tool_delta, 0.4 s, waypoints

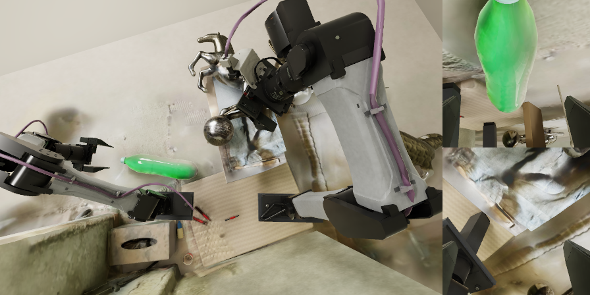R 105 459 181, -33 94 6, 46 10 88, 87. L -499 789 113, 27 96 4, 12 -7 99, 86. Camera 962, -1 98 19, 100 1 0

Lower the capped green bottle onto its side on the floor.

R500500500500500500501 L499501492499502499501
